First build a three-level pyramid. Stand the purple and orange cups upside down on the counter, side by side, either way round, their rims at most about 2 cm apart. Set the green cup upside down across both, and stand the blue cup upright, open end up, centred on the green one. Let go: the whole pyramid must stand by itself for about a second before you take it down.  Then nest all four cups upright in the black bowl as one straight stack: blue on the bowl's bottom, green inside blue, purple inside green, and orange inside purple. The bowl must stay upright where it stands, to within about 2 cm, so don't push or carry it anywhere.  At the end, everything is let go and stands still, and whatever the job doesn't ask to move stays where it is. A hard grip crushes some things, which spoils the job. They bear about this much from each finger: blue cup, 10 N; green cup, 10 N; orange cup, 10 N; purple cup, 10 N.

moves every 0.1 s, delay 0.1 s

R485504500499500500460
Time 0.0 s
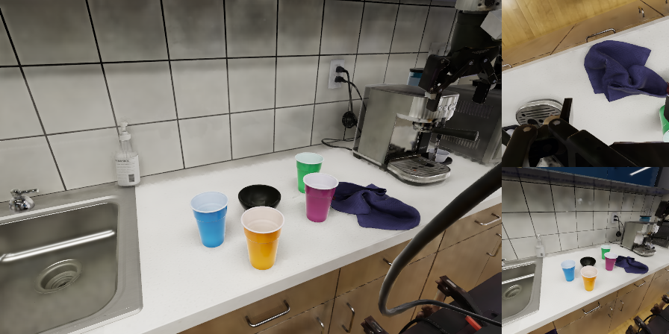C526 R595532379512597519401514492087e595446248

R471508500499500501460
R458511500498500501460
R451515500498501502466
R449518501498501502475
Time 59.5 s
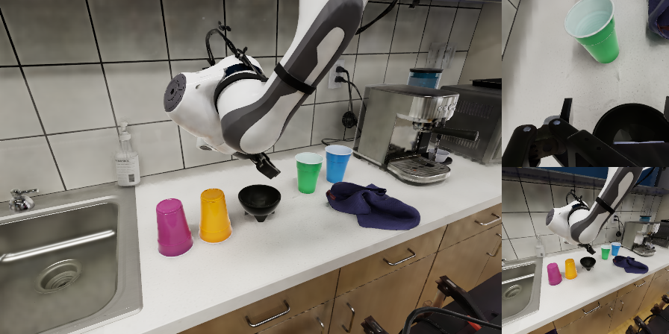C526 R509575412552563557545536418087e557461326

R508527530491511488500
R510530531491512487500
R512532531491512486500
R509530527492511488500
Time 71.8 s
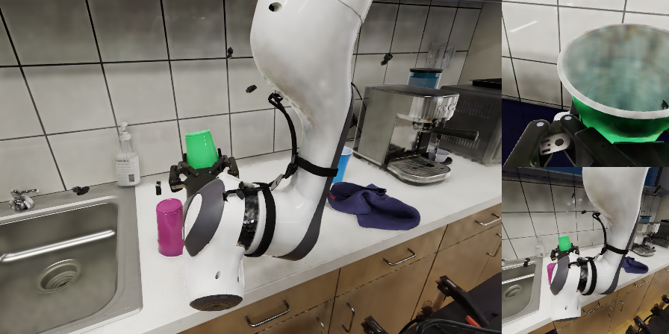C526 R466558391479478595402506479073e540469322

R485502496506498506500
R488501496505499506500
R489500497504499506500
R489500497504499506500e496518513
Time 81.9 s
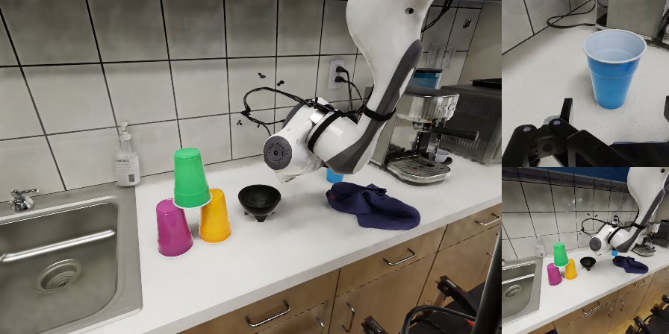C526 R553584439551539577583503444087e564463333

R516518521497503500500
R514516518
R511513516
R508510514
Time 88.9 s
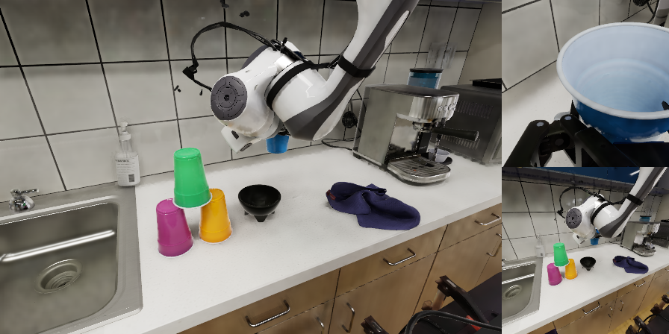C526 R513556427531543585594502465073e562451314

R488473472502502497500
R482471469502502497500
R487475474502502498500
R484474474502502498500
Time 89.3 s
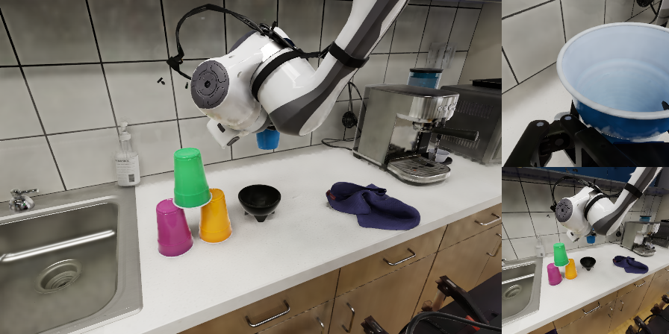C526 R506551421530543585594501466073e562449310

R482473474502502498500
R477471472503503498500
R484476478503503498500
R482476477503503498500
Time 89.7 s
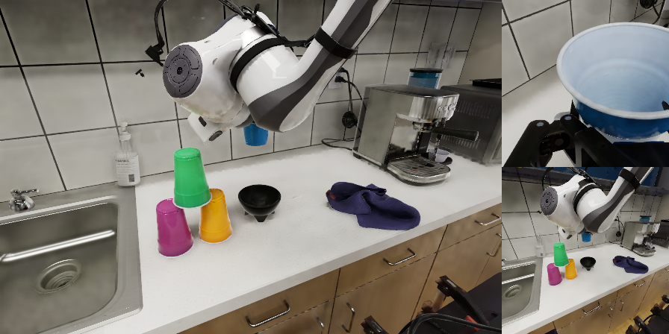C526 R498546414530543585594501467073e561448307

R481477476502503498500
R476475473502503499500
R483479478502503499500
R480480477502503499500
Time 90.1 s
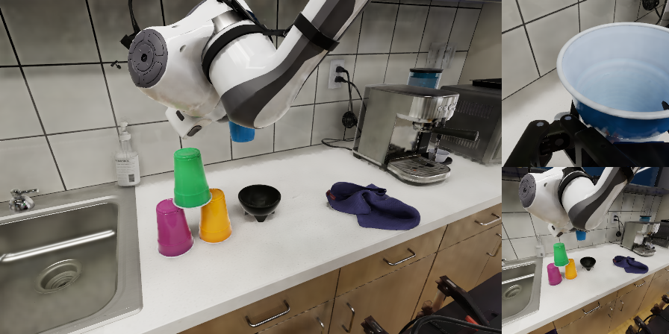C526 R490541408529543585594501467073e559448305

R479482476502503498500
R474482473502503498500
R480486479501503498500
R477490478501503498500
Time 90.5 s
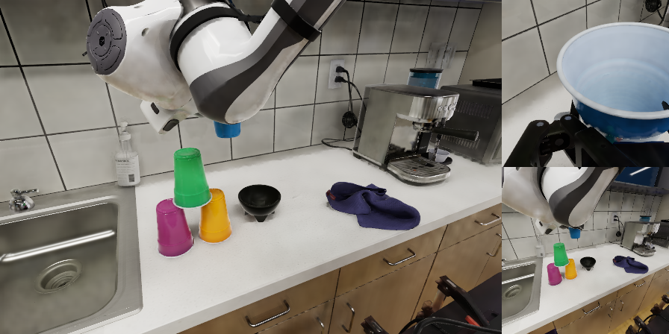C526 R481536401529542586595501468073e557448303

R475492478501504498500
R473493477501504498500
R477495480501504498500
R480499482501504499500
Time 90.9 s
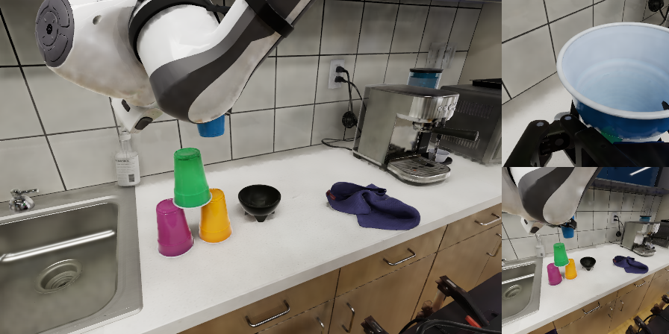C526 R473534395529542586595501468073e554450303

R484502485501504499500
R487503486501504499500
R489503487501504499500
R492502488501504499500
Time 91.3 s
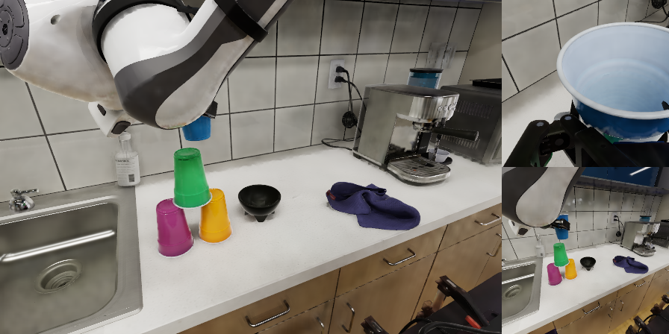C526 R466535391529542586595501468073e550452304

R494500490502504499500
R496500491502504499500
R497499491502504499500
R497499491502504499500
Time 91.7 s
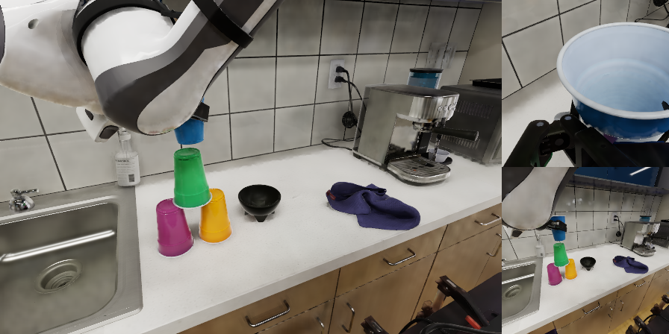C526 R463536389529543586595500468073e548453305

R497499491502504499500
R499499492502504499500
R502498493502504499500
R504498495502504499500
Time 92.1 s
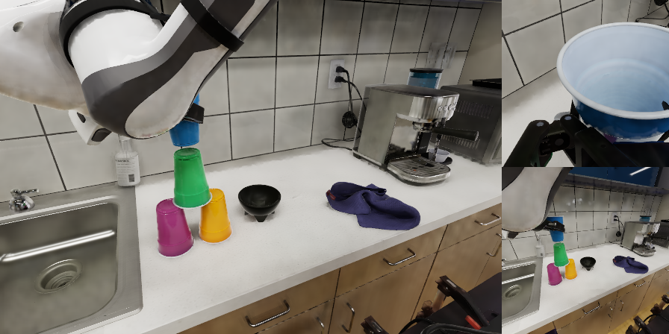C526 R461536387529542586595500468073e546454305

R505497495502504499500
R505497495502504499500
R505497495502504499500
R504498496502503500500
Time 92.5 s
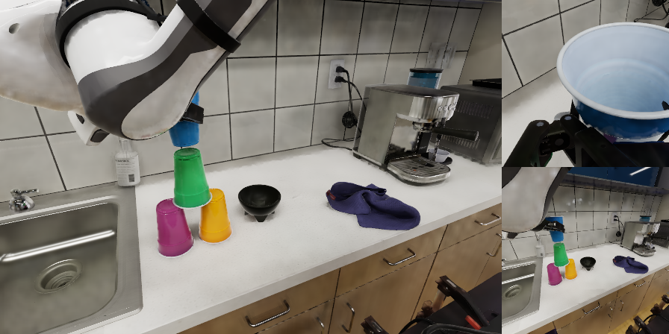C526 R461536387530542586594499467073e546455305

R502499497
R502500500
R502500501
R501500502
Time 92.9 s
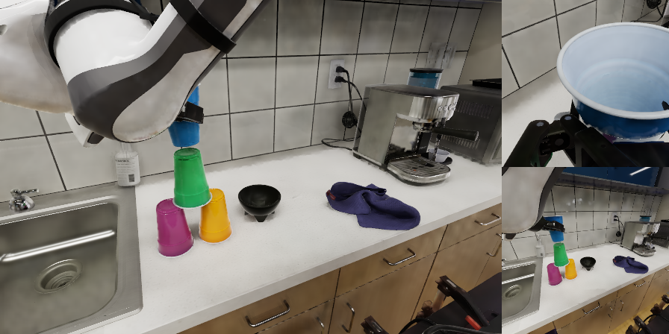C526 R462536386532541585594499465073e545455305

hold
hold
hold
hold
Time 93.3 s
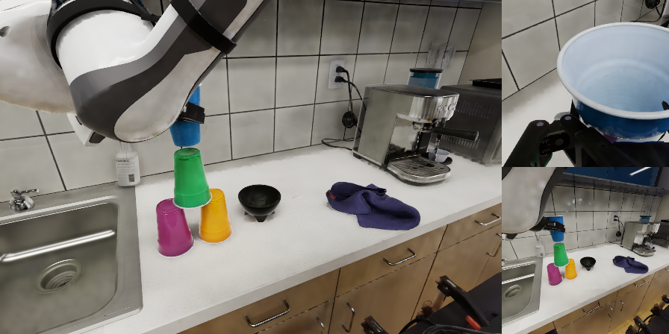C526 R462536386533541585593500464073e545455305

R498508501
R496516502
R496520503
R496521503
R496514503
R496506503
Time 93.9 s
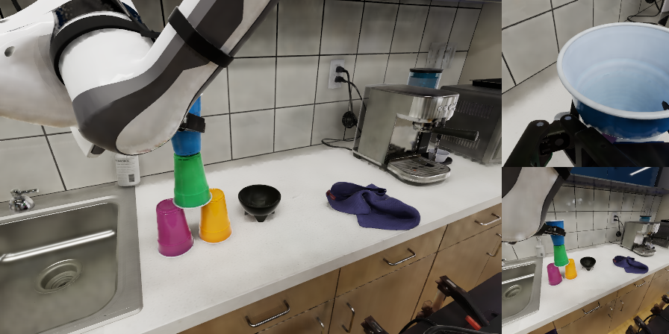C526 R462541386534541585593500463073e543457306

R496500503
R496498504
R496498504
R496498503
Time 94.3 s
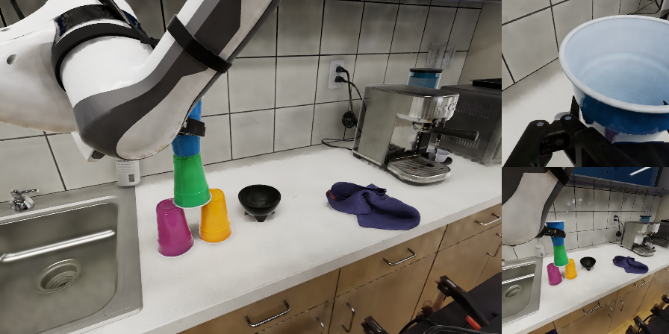C526 R462543386534542584593500463073e543457307

R497499503501498500514
R497500502501499500514
R498500501500499500511
hold
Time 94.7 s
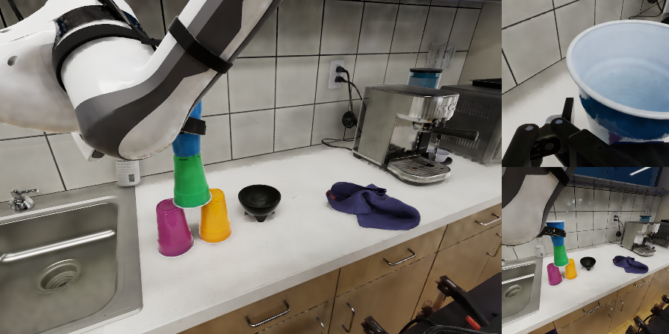C526 R462542386533541585593500464086e543458307

hold
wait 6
R498505494
R495510487
R491510474
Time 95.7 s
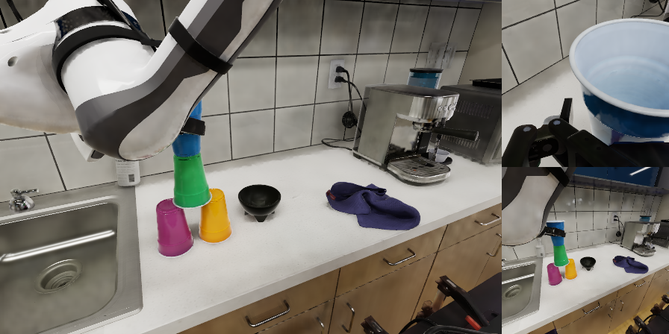C526 R461542386532541585594500465087e542458307

R488508465
R491503469
R495492469
R497484470500504499500
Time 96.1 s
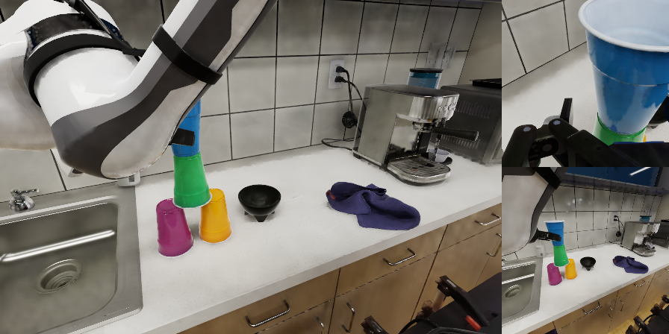C526 R456545379529541586595500468087e540459305

R500474475500505499500
R502466478500504499500
R505472485499504499500
R509479490499503498500
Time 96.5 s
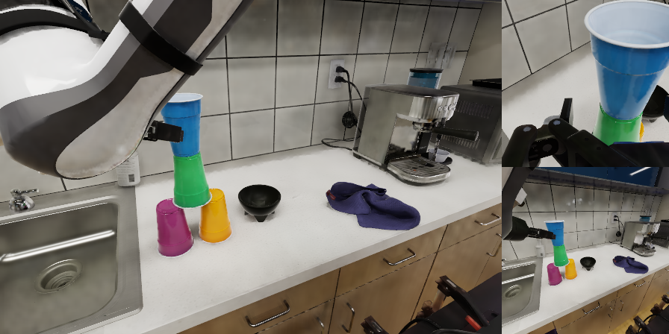C526 R453540373529541587594502467087e539458303

R512487493499503497500
R513492494499503496500
R513494494499503496500
R512495494499503496500
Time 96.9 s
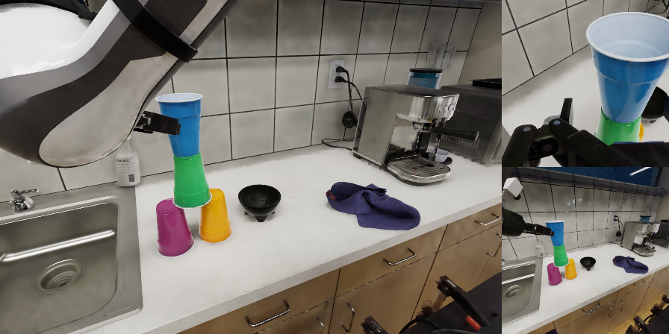C526 R452537372529541586594503467087e540457302

R509495495499502497500
R506495496
R504496497
R502498499
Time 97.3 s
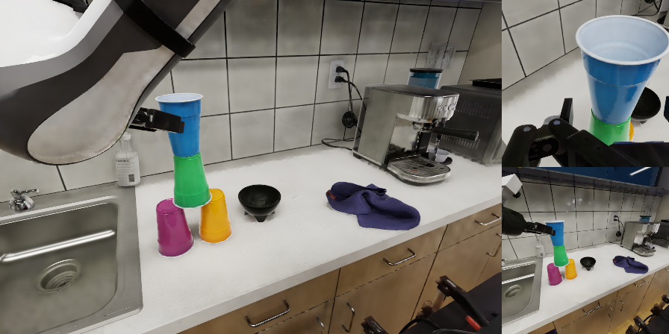C526 R455536371532541585593500465087e540457302

hold
hold
R501502500
hold
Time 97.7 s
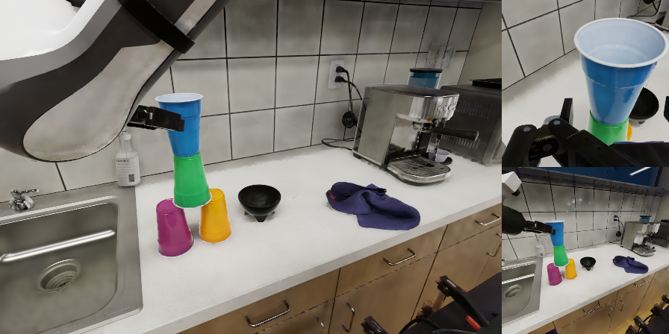C526 R455535371533541585593500464087e541457302

hold
hold
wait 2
R501503503507502498500
R502507504513504495500
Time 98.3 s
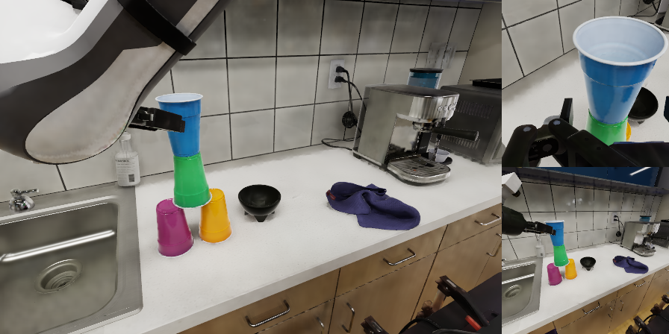C526 R456535370533540585593499464087e540457302

R501512506519506493500
R498518507522507492500
R498520517518506495500
R499519527512504497500
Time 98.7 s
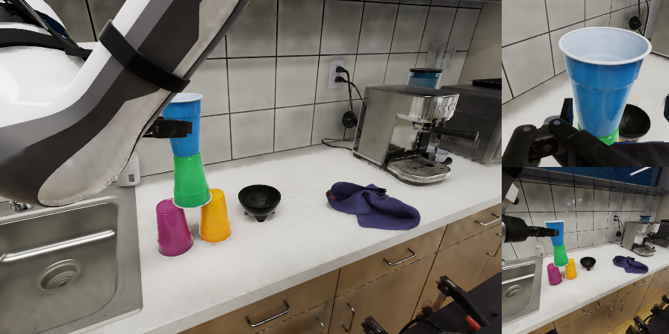C526 R459536371540524589591497460087e536461302

R502515534507503500500
R506509538505502501500
R504507533503501502500
R502508528
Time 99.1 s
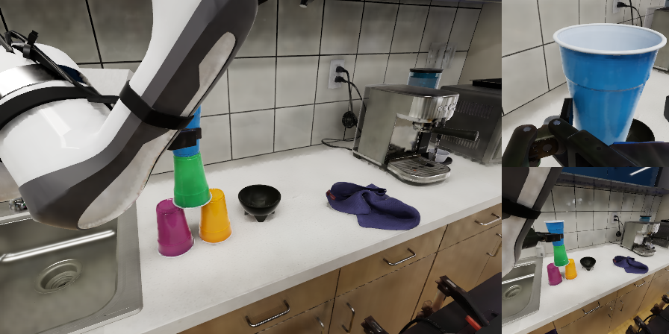C526 R463540379544516588590498456087e532465304

R497510521501498503500
R495510516500498502500
R493510511500497502500
R492510508500497502500
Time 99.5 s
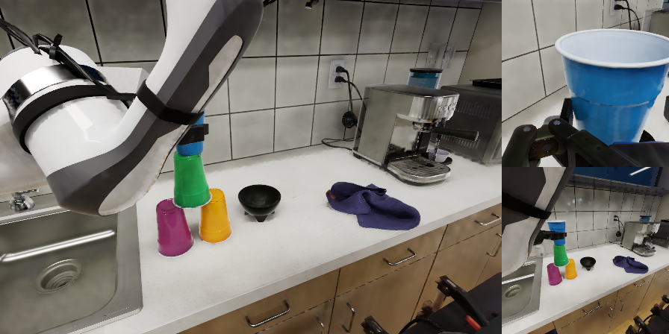C526 R465539384545515588589498454087e533465306

R491510507500497502491
R491509507500497502491
R491509507500497502494
R491509507500497502500
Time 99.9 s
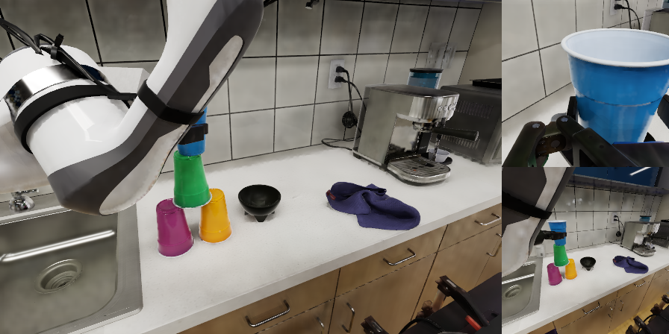C526 R465540384545515588589498455078e533465306

R493509506
R496507505
R498504503
R498501501
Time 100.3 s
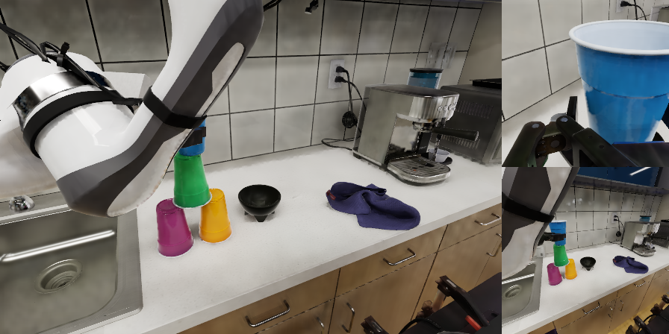C526 R463542385543516589590499457078e533466307

hold
R498498500
R499477500
R499456499
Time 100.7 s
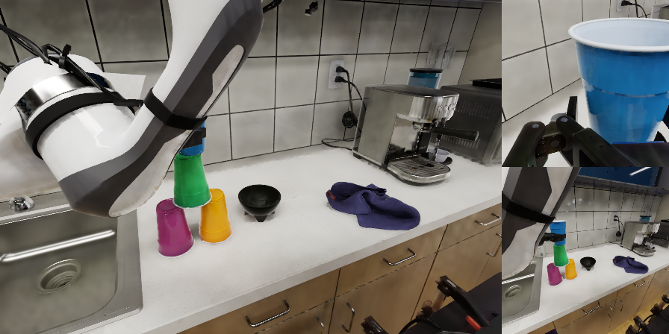C526 R463542386542516589590500457078e533465307

R512451505500497499500
R526452509499494498500
R533463511499492498500
R543481515499489497500
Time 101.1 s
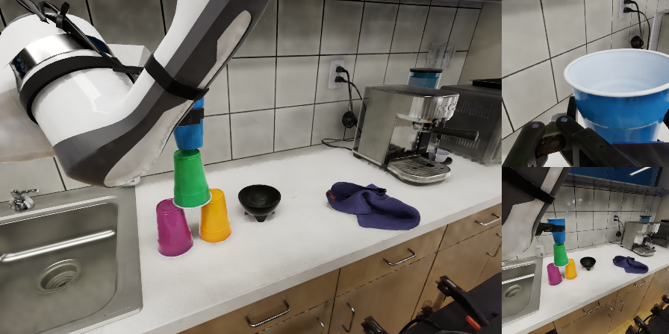C526 R463531388541516590591503458078e537461305

R547495516499487496500
R549505515499487496500
R548514515500487497500
R546520514500487498500
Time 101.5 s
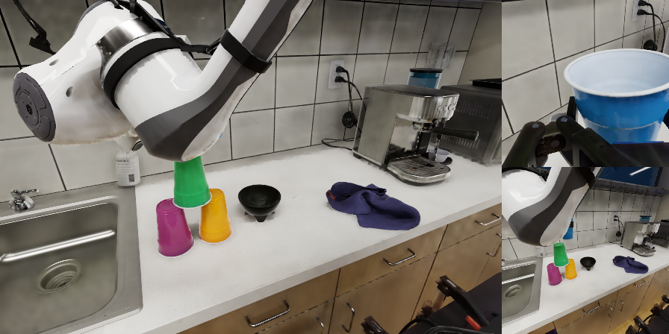C526 R473530396531517594595501468078e548453304

R542523512500487499500
R538527511500487500500
R535529511500487500500
R532529510501487500500
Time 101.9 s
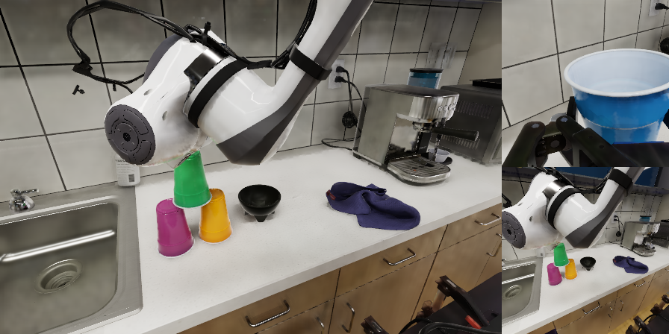C526 R482540402519517597598500481078e554450304

R530531510501487500500
R527532509500488500500
R525532509500488500500
R522535509500488501500
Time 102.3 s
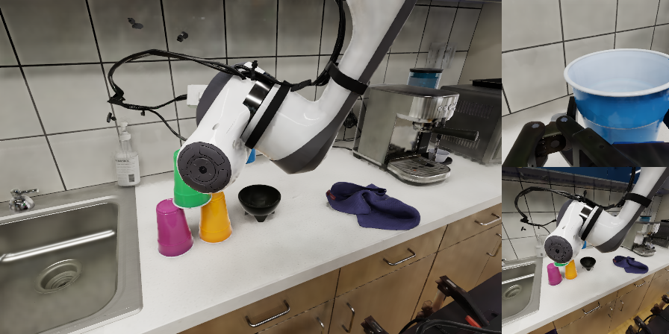C526 R490551407506517598600500493078e556450307

R520538510500488501500
R518538510500489501500
R513528507500492501500
R509524505500494501500
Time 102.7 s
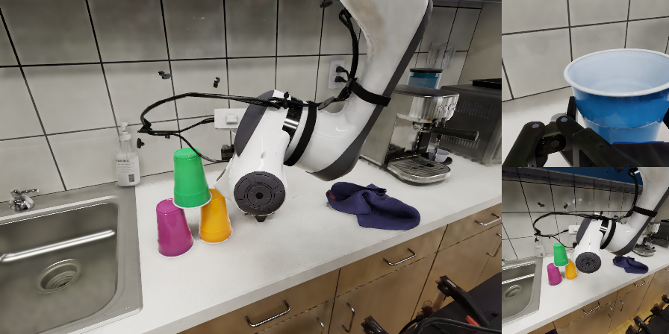C526 R496562410495517598600500505078e556452311

R505519504501495501500
R504516503501495500500
R505514503501495500500
R506511504502496501500
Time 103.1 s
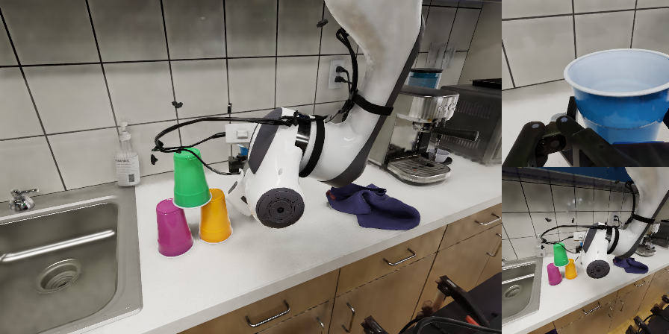C526 R497569412489518598599500511078e555454315

R506508503502497501500
R505505503502498501500
R504504502502498501500
R504503502503498501500
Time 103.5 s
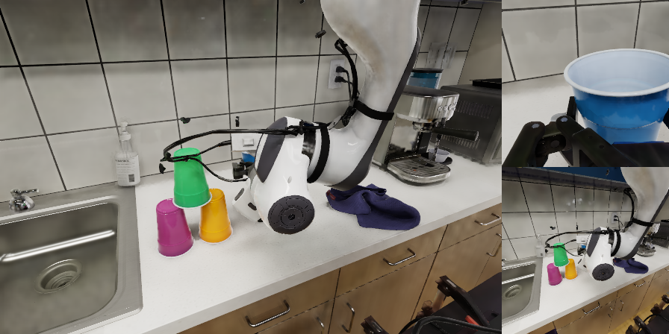C526 R499574413486519597599500514078e554456318

R504502502503498501500
R504500502503499501500
R503497502503499501500
R502494501503499501500
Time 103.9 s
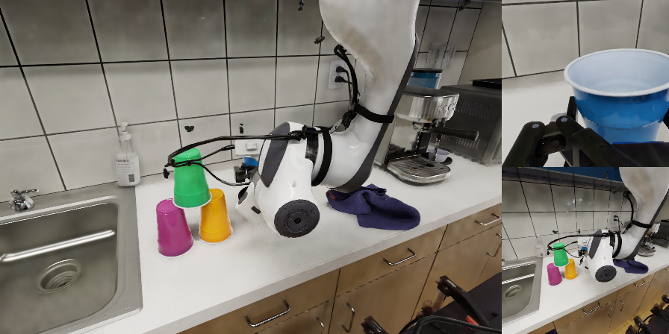C526 R499576413485519597599500516078e554457319

R501493501504500501500
R501493501503500501500
R501493501503500501500
R501494500
